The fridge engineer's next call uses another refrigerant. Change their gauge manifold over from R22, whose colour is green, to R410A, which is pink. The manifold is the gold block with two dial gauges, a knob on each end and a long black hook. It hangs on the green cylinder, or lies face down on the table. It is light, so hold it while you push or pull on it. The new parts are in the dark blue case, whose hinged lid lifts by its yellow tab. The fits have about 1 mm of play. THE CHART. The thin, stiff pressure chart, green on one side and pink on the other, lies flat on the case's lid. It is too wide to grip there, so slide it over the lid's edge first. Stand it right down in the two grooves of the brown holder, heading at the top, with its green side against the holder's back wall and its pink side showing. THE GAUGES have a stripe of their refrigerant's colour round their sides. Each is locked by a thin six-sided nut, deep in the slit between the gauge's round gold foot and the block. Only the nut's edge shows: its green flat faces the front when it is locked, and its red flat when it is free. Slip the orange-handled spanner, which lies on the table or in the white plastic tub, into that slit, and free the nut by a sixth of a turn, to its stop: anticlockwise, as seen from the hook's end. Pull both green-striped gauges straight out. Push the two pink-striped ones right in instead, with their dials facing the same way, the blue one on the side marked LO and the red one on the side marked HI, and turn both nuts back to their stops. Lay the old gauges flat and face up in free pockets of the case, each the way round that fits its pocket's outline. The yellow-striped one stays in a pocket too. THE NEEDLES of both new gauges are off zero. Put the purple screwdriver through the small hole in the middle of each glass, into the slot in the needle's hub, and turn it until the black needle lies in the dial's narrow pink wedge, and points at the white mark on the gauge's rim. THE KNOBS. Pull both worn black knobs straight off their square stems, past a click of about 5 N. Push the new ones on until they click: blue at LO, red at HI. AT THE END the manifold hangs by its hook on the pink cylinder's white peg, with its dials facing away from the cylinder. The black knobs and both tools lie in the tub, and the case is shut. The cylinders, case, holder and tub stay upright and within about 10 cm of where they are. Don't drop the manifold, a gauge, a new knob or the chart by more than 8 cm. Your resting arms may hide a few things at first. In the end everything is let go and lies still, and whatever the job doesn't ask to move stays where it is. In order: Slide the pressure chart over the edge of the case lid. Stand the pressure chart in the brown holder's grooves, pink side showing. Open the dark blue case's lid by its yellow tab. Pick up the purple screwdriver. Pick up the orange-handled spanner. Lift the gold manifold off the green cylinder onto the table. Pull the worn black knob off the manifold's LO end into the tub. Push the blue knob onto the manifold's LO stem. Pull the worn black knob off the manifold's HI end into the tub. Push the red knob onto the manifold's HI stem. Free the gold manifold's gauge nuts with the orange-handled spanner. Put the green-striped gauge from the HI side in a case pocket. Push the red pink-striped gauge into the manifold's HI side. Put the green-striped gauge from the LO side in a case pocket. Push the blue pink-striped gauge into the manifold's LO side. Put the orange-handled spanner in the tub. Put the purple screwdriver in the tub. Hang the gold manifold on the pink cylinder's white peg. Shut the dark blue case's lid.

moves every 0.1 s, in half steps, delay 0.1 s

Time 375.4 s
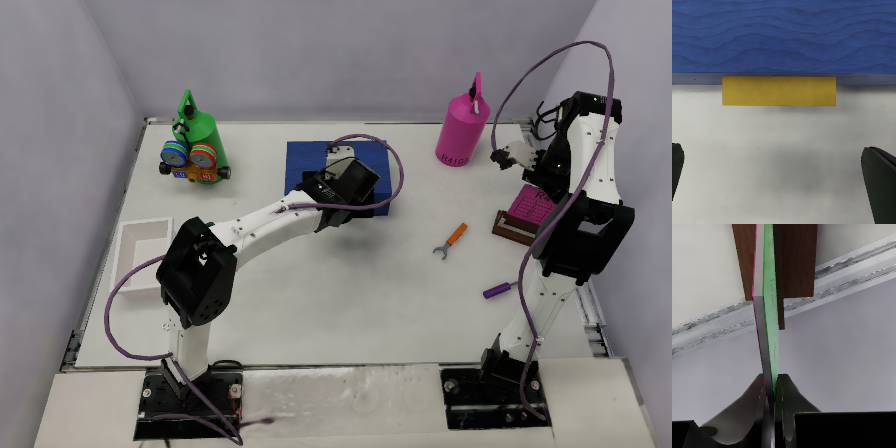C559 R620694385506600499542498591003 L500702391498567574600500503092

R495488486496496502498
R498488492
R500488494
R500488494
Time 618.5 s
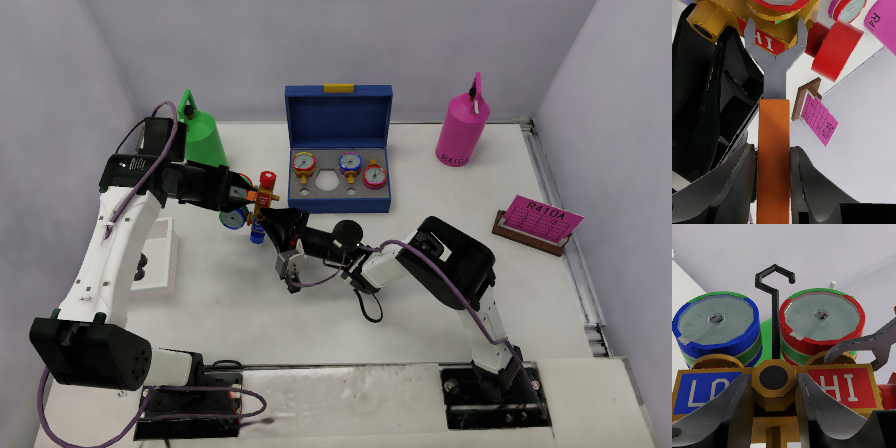C559 R459691372404483521523409535022 L456669371540580545524443579016

hold
hold
hold
L500494492
L501488484498500500490
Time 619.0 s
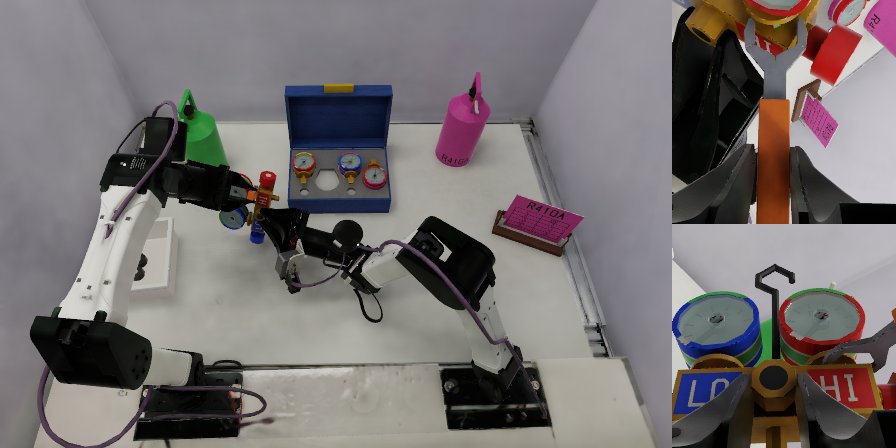C559 R459691372404483520523409535022 L456669372540580545524443579016

L501480476
L504470468
L506464462
L506462460498500500490
L504470464
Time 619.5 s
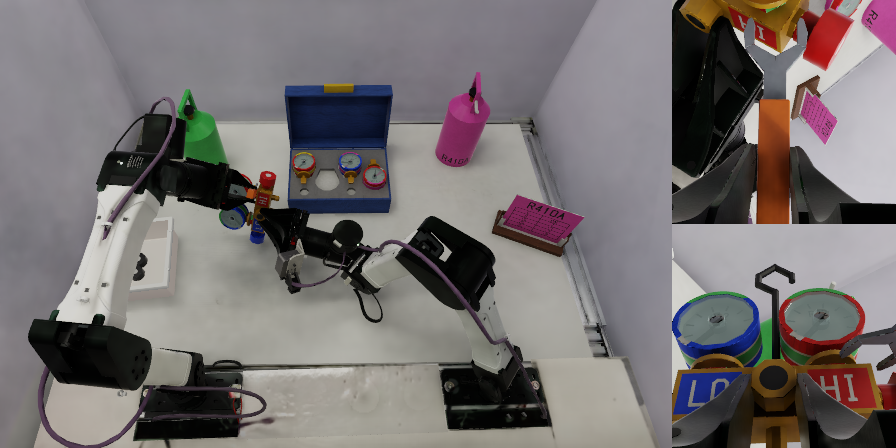C559 R459691372404483520523409535022 L457665370540579546525442578016

L502482470
L499492474
L501494478
L501494480
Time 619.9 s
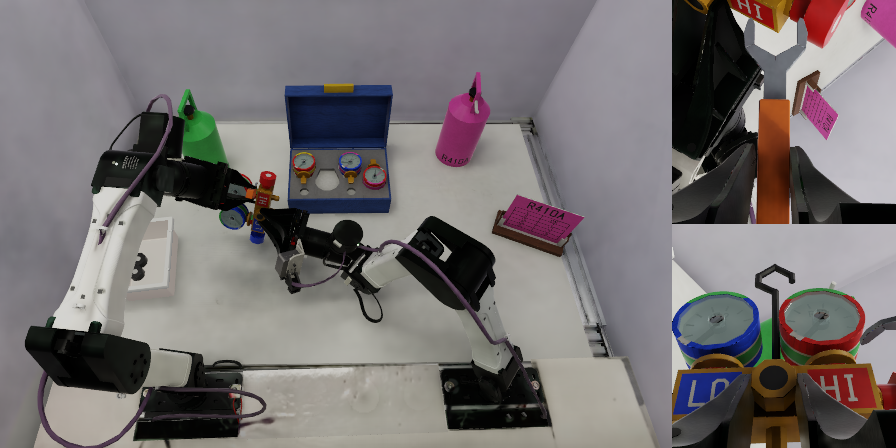C559 R459691372404483520523409535022 L457663369540579546525442577016

L501494482
L501492484
L501492488
L500496494
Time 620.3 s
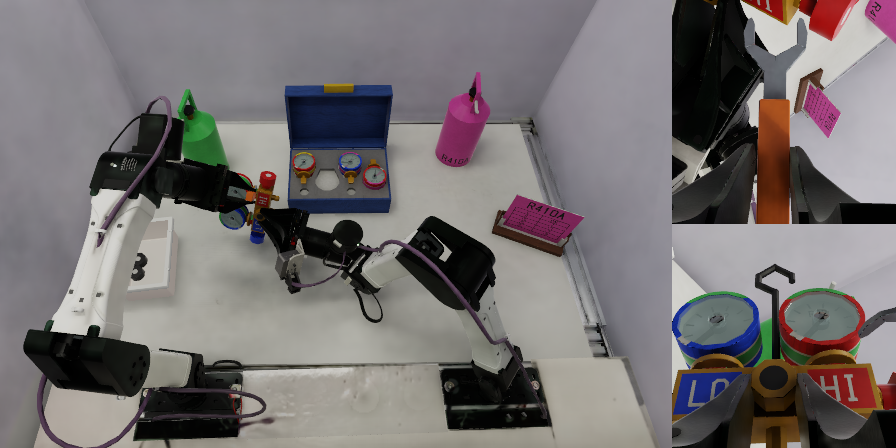C559 R459691372404483520523409535022 L457663367540580545525443578016

hold
hold
hold
hold
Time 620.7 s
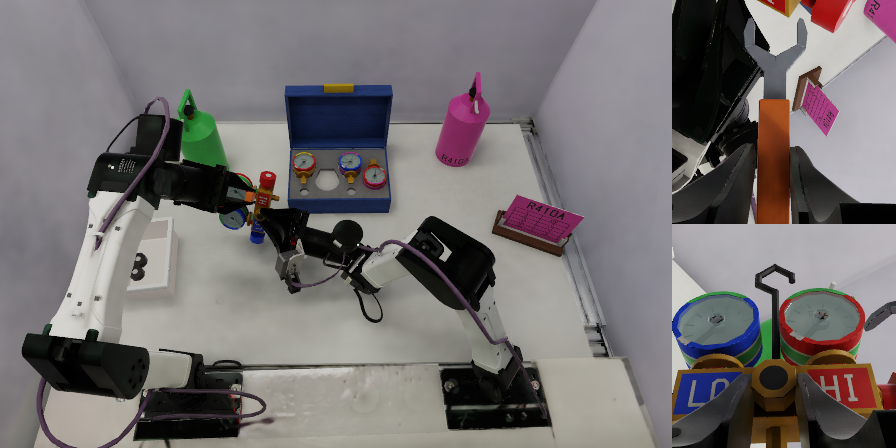C559 R459691372404483520523409535022 L457662366540580545524443579016

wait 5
R515500519500504498490 L503484474502506500490
R530500540500510500490 L505466444504514502490
R543500556500514500490 L495484410518534509490
R552498569500518500490 L482506383533556514490
R554496571502518500490 L471540368539568518490
R551496565502518500490 L469564372539574520490
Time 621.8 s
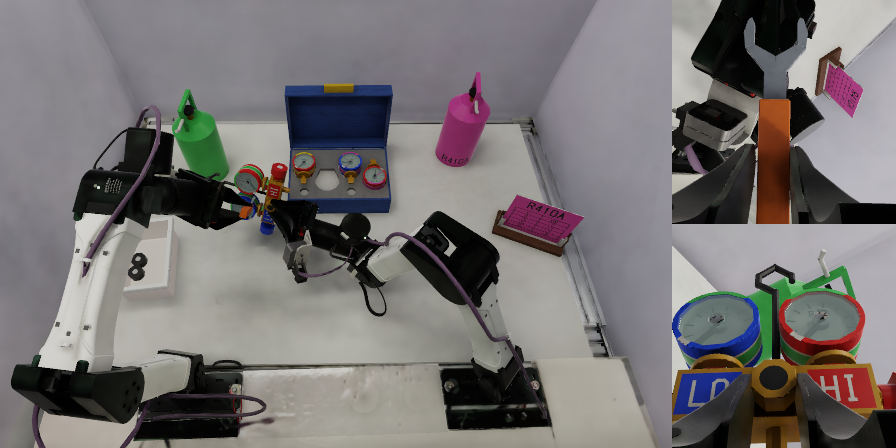C559 R465691380405484526525409534022 L456661355543577547536438570016

R547494561502516500490 L482570395541576524490
R545494558502516500490 L493574409541578524490
R532494542502512500490 L506570422543578524490
R517494525502506500490 L512566435545576522490
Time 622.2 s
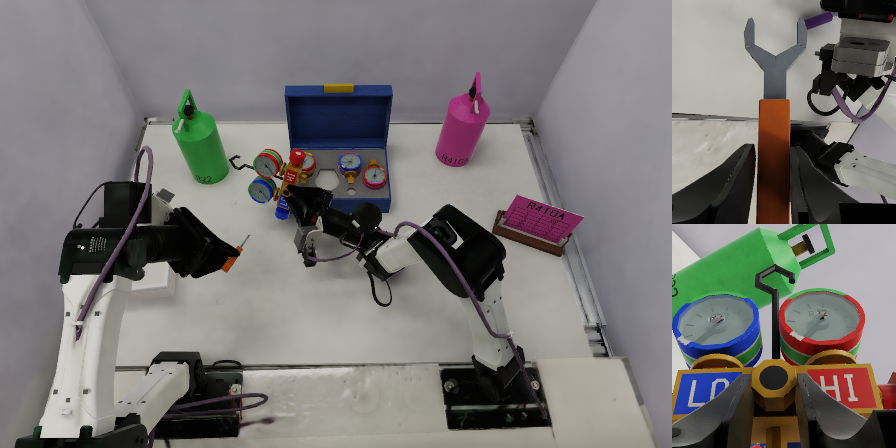C559 R472691389407484534527409532022 L452671338548574546561434543016

R504494508 L521564445547574523490
R498494504 L526562457549574523490
R496494502 L536558464551574521490
R496494502 L540556472553572519490
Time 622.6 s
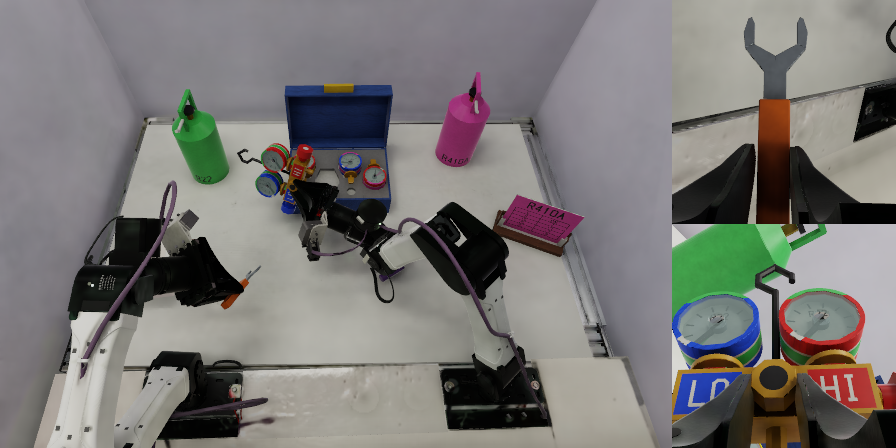C559 R475691392408484537528409531022 L454681328555572543577437507016

R496494502 L541554480553568513490
R496494500 L543554486556566509490
R496494502 L546552494558562507490
R496496502 L552550499560562505490
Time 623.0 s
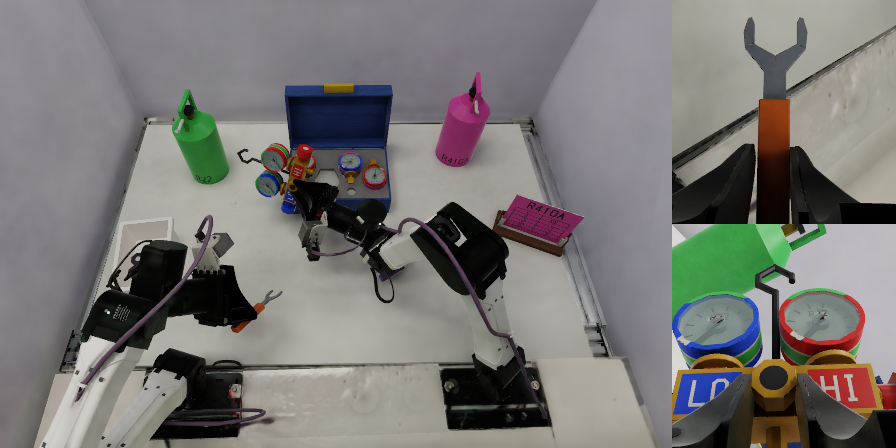C559 R475691392408484537528409530022 L461691320565567536576444466016

R496496502 L560548503562562503490
R496494502 L564546507562560499490
R496496502 L573544514562558497490
R496496500 L581540518564558495490
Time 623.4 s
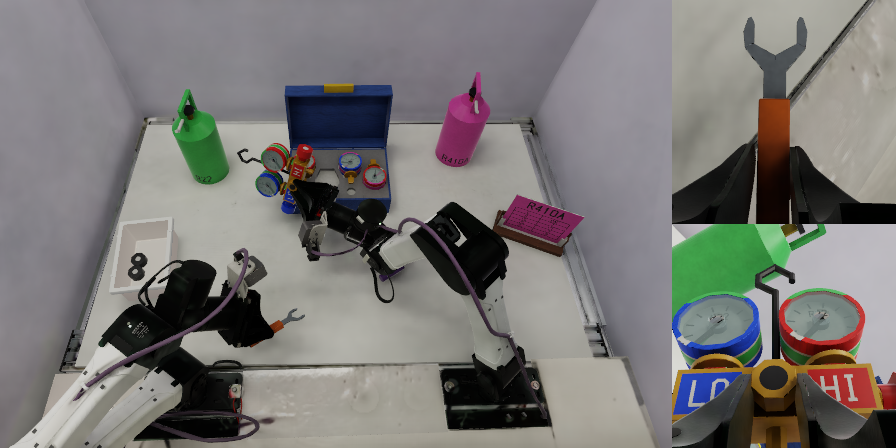C559 R475691392408484537528409530022 L469701316574562526559458432016

L597538529566560494490
L610540538567560492490
L624540549567560490490
L635536553569560484490
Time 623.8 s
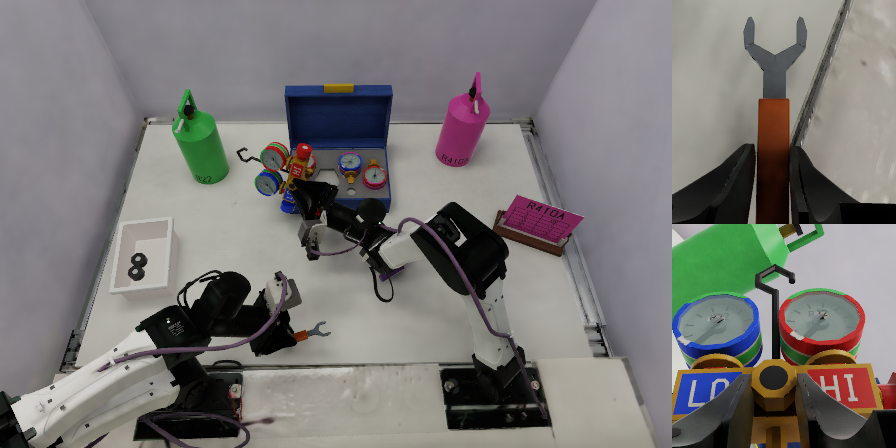C559 R474691392408484536528409530022 L481711315579560514534476409016

L625534555563550477490
L610536548556542473490
L572534532539526476490
L547524519527518477490
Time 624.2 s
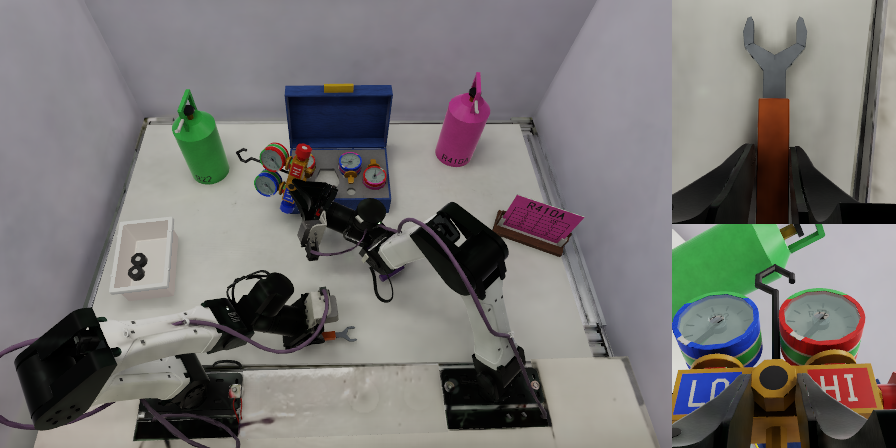C559 R474691392408484536528409530022 L495726320579561506513493401016

L528506507517512481490
L516498503511510487490
L508496496506508492490
L506496494506508494490
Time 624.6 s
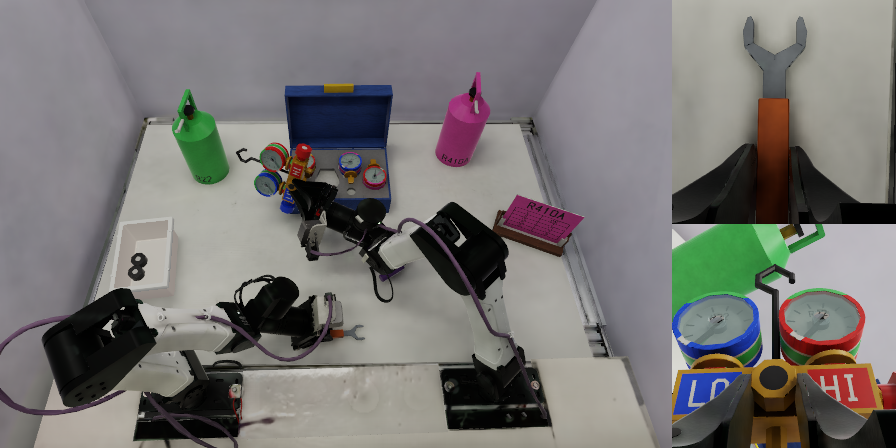C559 R474691392408484536528409530022 L498729322583556507509499400016

L501504490502508498514
L495510488500508500512
L487488485498508502511
L477468483498508504500
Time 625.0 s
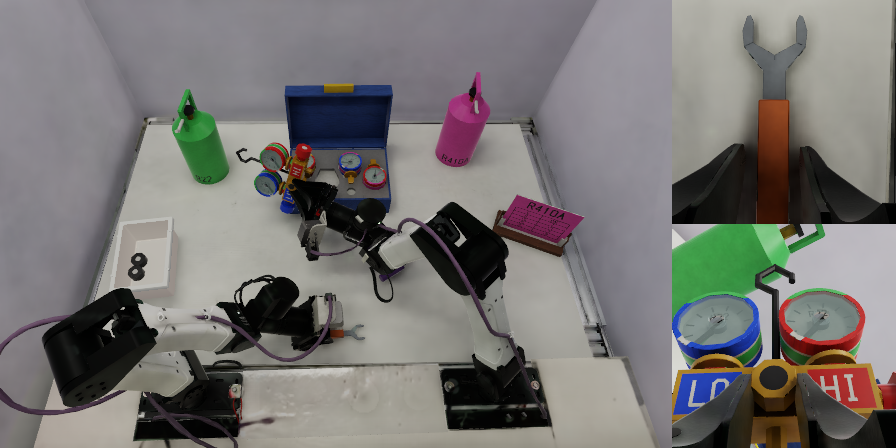C559 R474691392408484536528409530022 L498729322583556507509500400027

L477428489500506498500
L486394499507506490500
L490422501504506494500
L488470493498506502500
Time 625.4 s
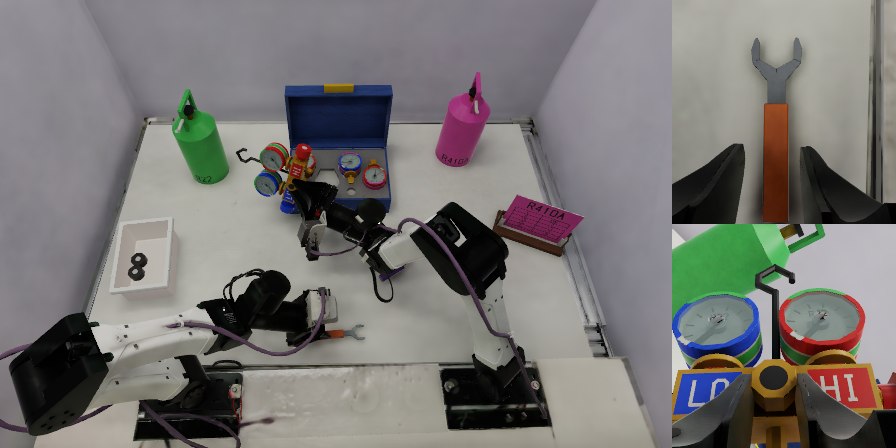C559 R474691392408484536528409530022 L497716322585551509508503400027

L485514485493506510500
L487522487493506510500
L492512492496506504500
L496506496
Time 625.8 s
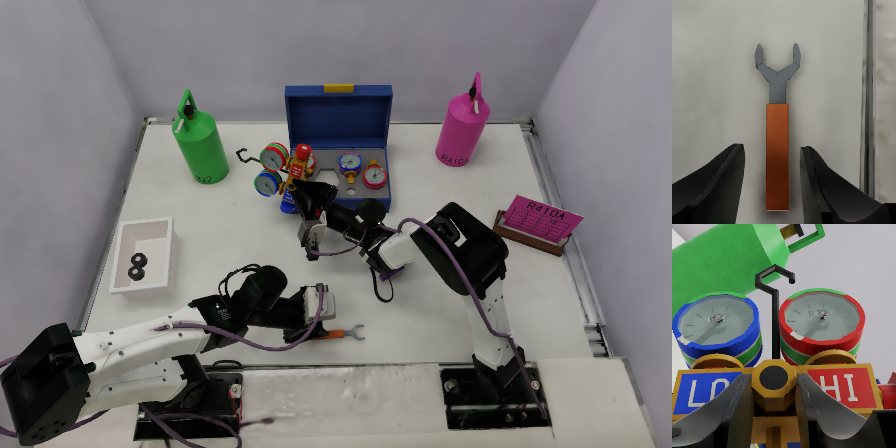C559 R474691392408484536528409530022 L496714321585553507508502400027

L498504496
hold
hold
hold
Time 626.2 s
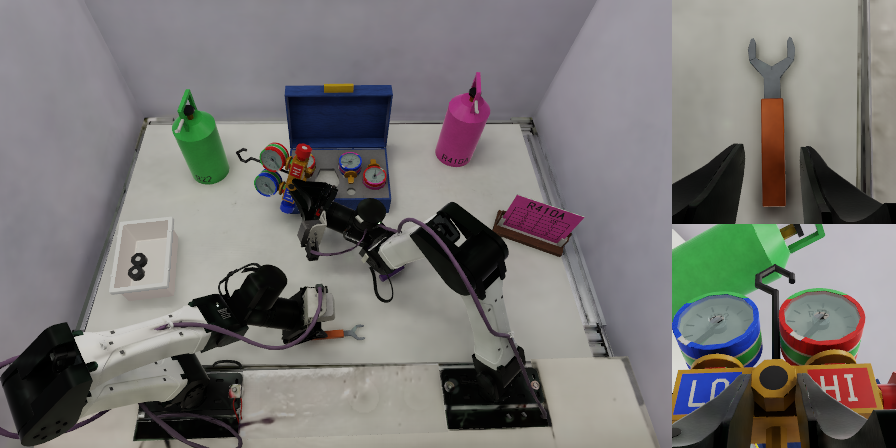C559 R474691392408484536528409530022 L495715321584553505506501400027

hold
hold
hold
R498480508488500499490
R493462512478500499490
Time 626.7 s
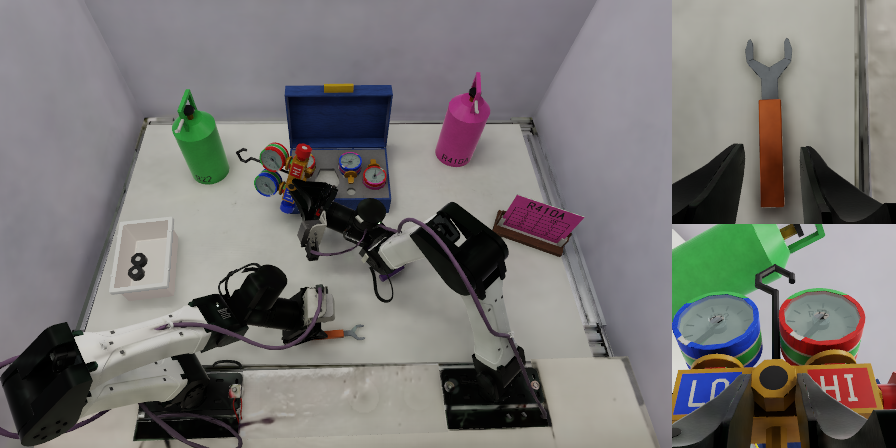C559 R474691392408484536528409530022 L495715320585553504505501400027

R495428514472500503490
R499400512474500509490
R518396497469500512490
R535408484465500514490
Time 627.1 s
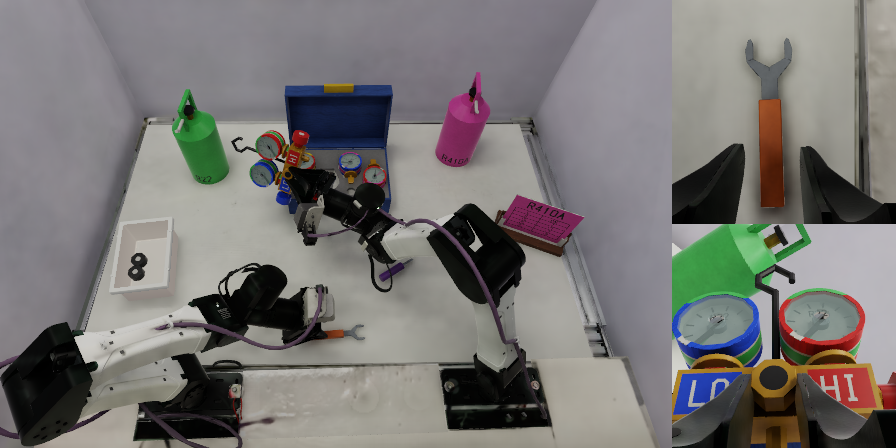C559 R473679393408485537530412537022 L495715320584553504505501400027

R558446467459498514490
R572476456455498514490
R581520446453498510490
R585552448454498506490
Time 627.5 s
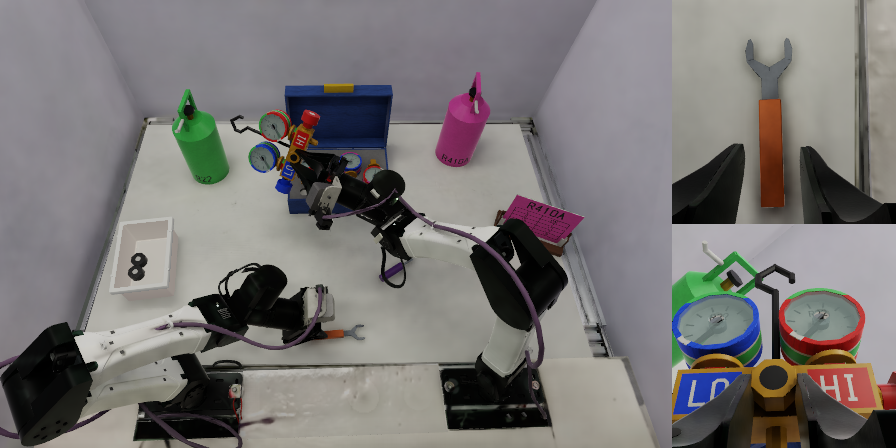C559 R480660386410478537538420546022 L495715320584553504505501400027

R581572448458498504490 L494508500500500504500
R577578448462496504490 L488514495500500508500
R573580446468496504490 L489480525513506517540
R569574444474496507490 L489444553529510526540
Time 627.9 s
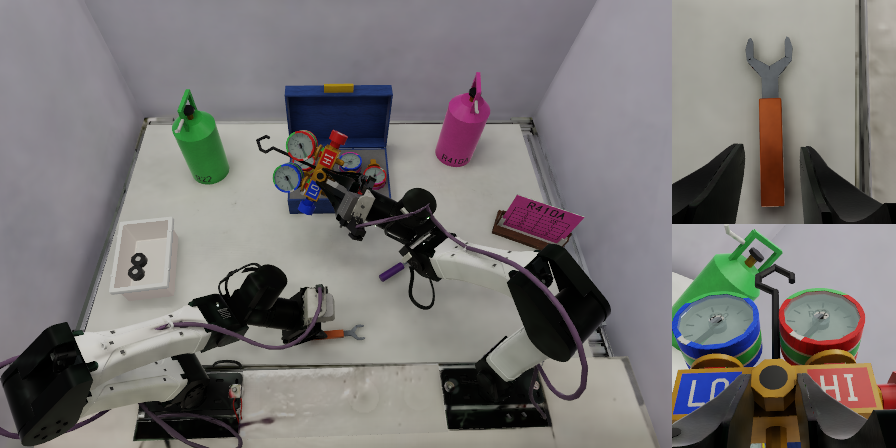C559 R493665377410482540540429558022 L495715320584554504505501400033

R567570443479496509490 L496404584541514528533
R565570443483494509490 L497390592546516531506
R565574443484496507490 L487408589546518537500
R565580443482496505490 L481424585544520542500
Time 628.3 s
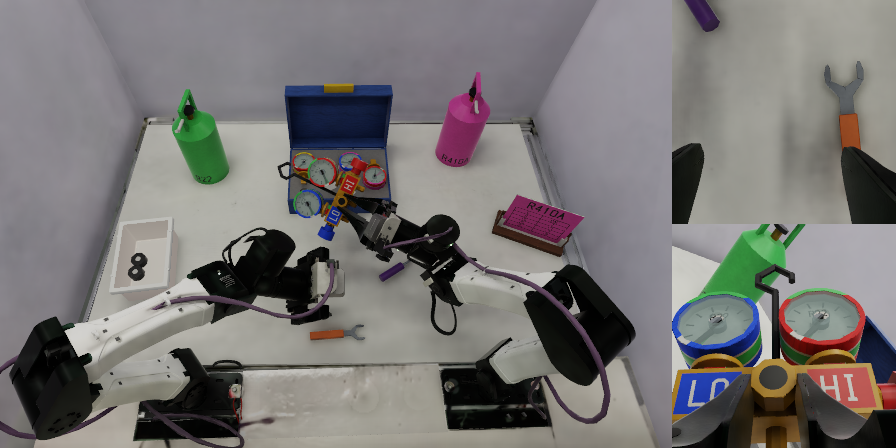C559 R503673369411483541542436564022 L498697334581558512499520402071

R546564460484498503490 L479430591546524546500
R527546477488498501490 L481430597545526548500
R510528493492498502490 L482438603547530551500
R508526496492498500490 L484448605547534553500
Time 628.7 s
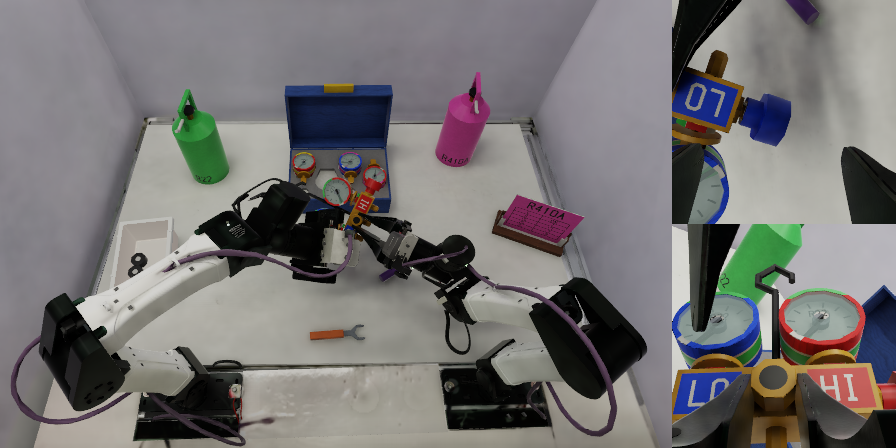C559 R509679363411484542542439567022 L500682350572567519485542410071

R508530496490500499490 L490452610545532548500
R508532496490500499490 L500448614544530542500
R506532496490500499490 L496466574530522532500
R506532498490500497490 L488486533519514523500
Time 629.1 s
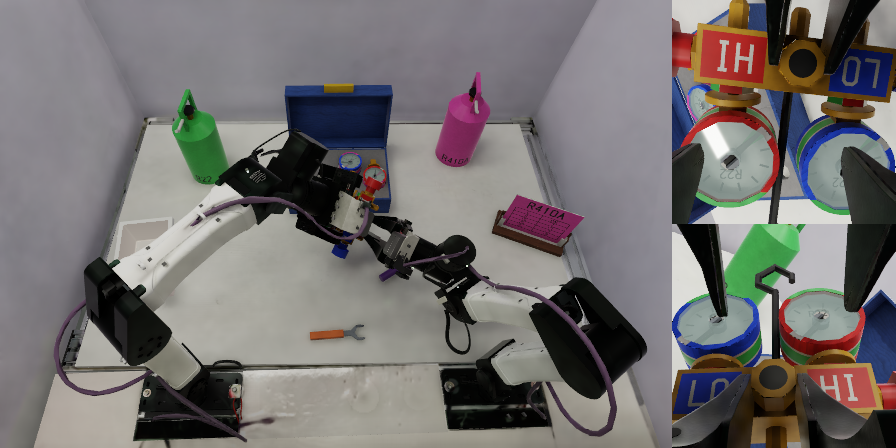C559 R509679363411483541543439567022 L503673370563573526466557425071

R506532498490500497490 L480504495507508516500
R504528500492500498490 L483504489503504512500
R502524500494500498490 L486500491502502508500
R498516500 L488498491500502506500
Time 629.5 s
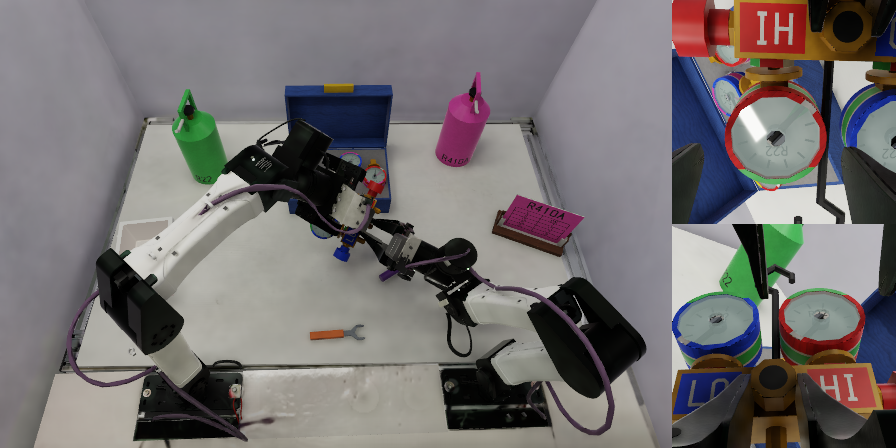C559 R510681363411484542543441569022 L502672373559576527459558430071

R498506500 L490498491
L494494494
R500496500 L498490496
L500488498
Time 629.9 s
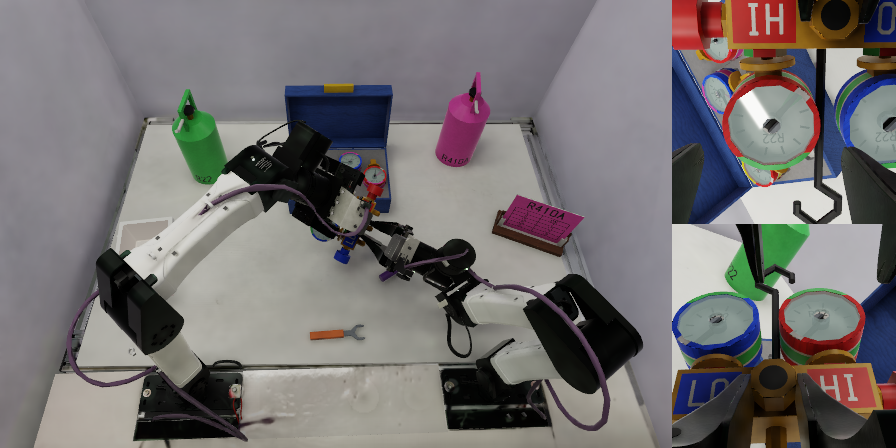C559 R510683363411485542543442569022 L500674372557578526456556429071

L502488500
L502488500
L502492500
L502494500
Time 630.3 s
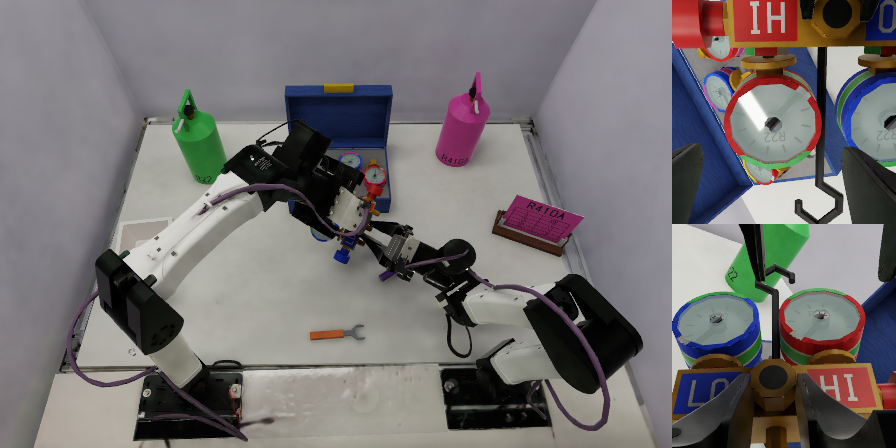C559 R510683363411485542542442569022 L500673372557578526457556430071

L502496500
hold
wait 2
L509510515499500488500
L517518523497502478500
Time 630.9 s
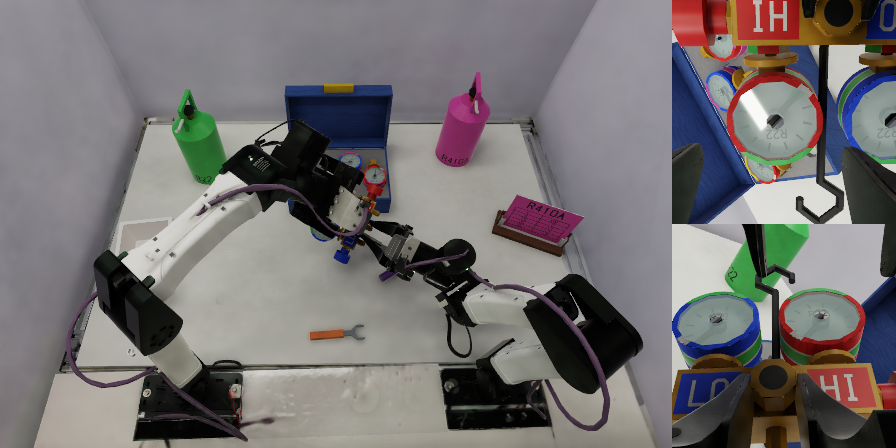C559 R510683363411485542542442569022 L500672372558577527457557430071

L521522525495502474500
L517530523493502480500
L519526517495502486500
L517528511495500490500
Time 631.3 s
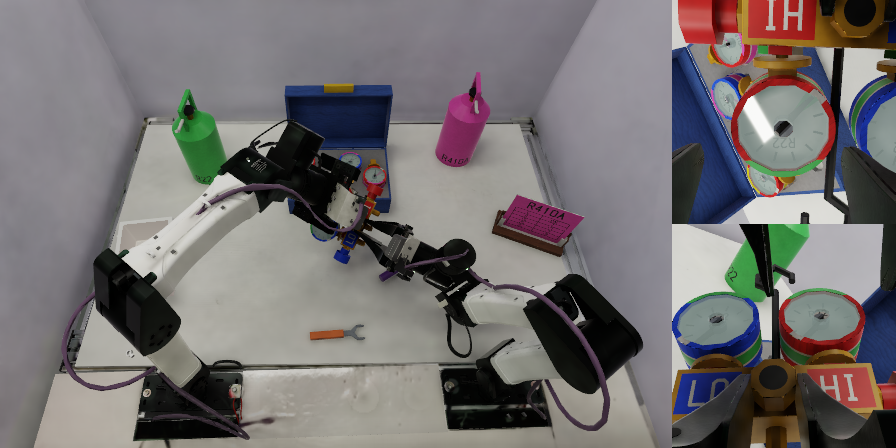C559 R510683363411485542542442569022 L501674375563573527461560430071

L514534509492500494500
L512538507490498495500
L512538507490498497500
L512544509490498497500
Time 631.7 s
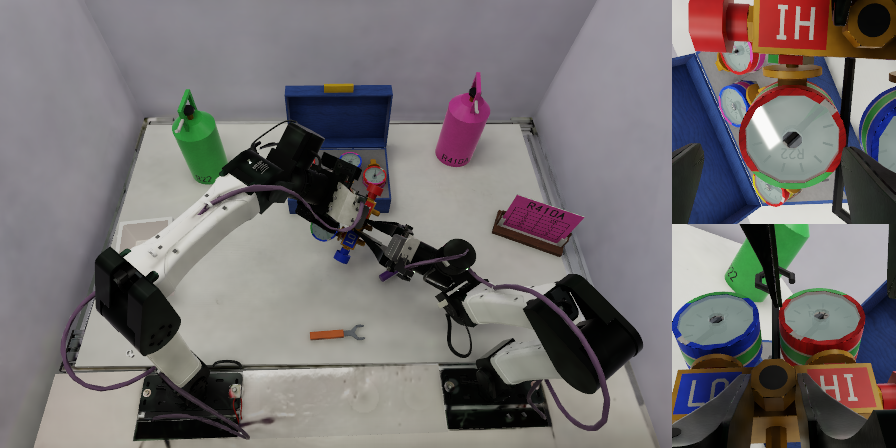C559 R510683363411485542542442569022 L502675376565571527462561431071

L512548507490498499500
L510548505488500501500
L508544502488500501500
L508542502488500501500
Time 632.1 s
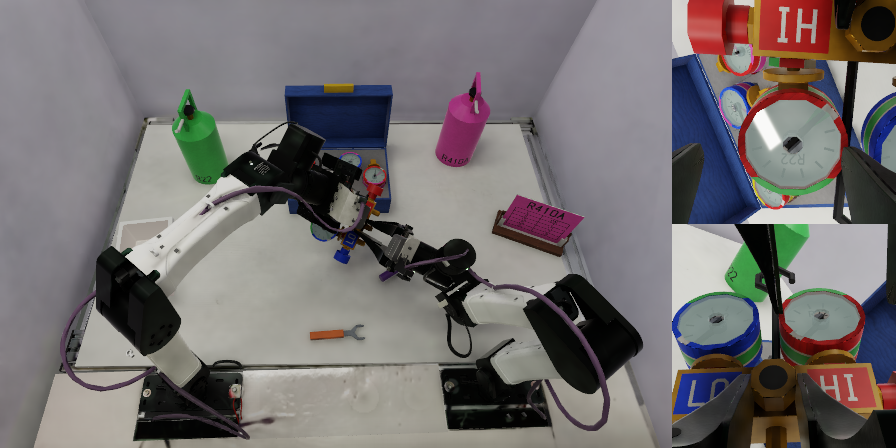C559 R510683363411485542542442569022 L503676377566570527463562431071

L508540502488500501500
L508540502488500501500
L508540502488500501500
L506536502490498499500
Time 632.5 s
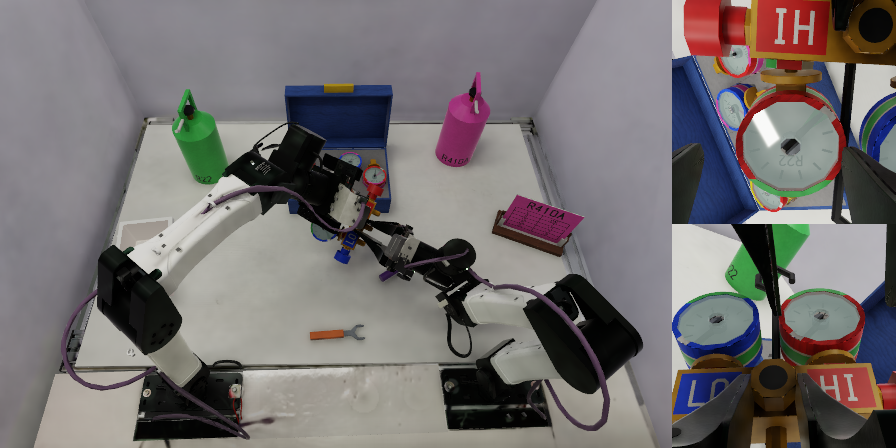C559 R510684363411486543542442570022 L503677377565571527463561430071

R498492498 L502526500492498500500
R498486498 L500518498494498500460
R498484498506498504490 L498508498496500502460
R498490498 L498498500500500500460
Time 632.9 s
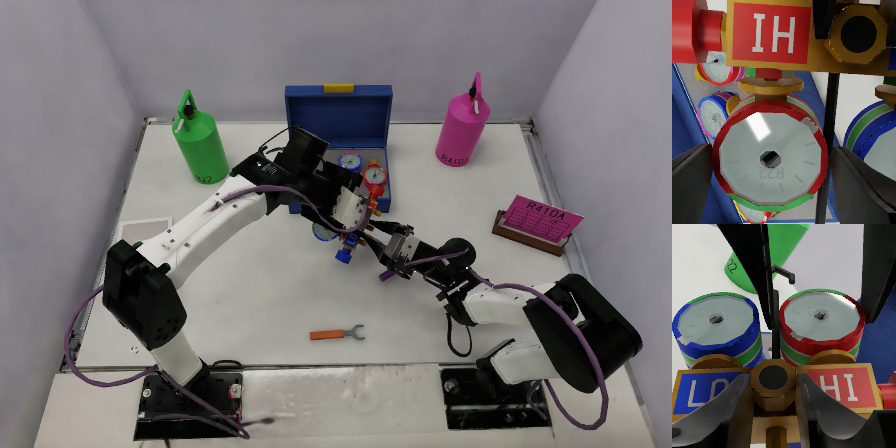C559 R511684364411487543543443570022 L504681377565572524463558427059

R498490498 L498498498500500500460
R498490498 L498498498500500500460
R498490500 L498498498500500500460
R500490500
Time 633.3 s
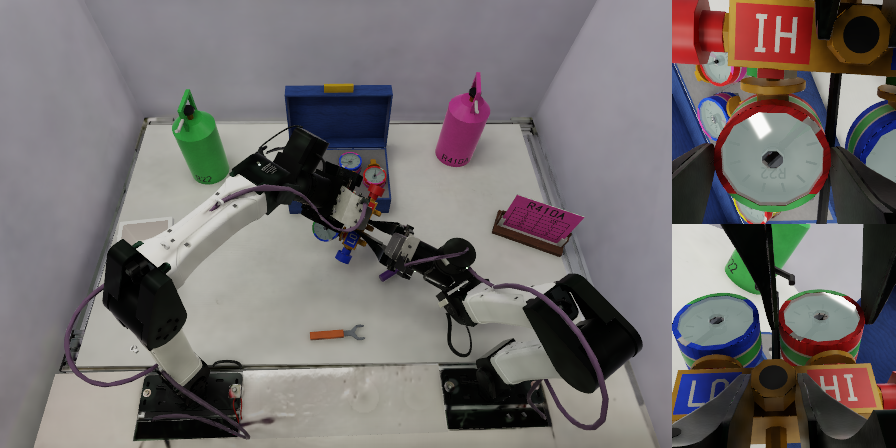C559 R511684364411487543543443570022 L504681377566572524463558427057

R498490500
R498490500
R500490500
R500490500
R500490500
R500490500
R500492500
R500490500
R500492500
R500492500
R500490500
R500492500
R500492500 L494498500505498516490
R500492500 L488498501512494531490
R500492500 L492494502512494529490
L494496508513494523490
R500506502 L491510510505498512490
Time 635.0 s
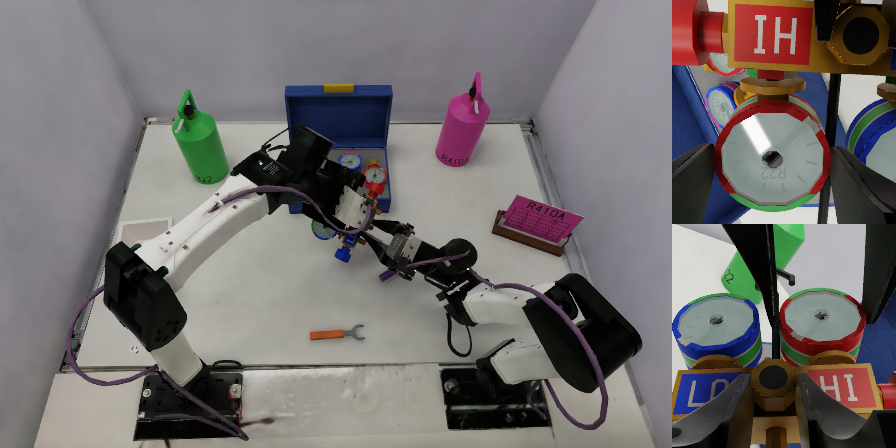C559 R511682363411484542543442569022 L504678376561574528461559429058

R500510502496502496490 L489514509500500506490
R500508502 L483516511500504508490
R500510502 L481518513499508510490
R500508502 L479514515501504514490
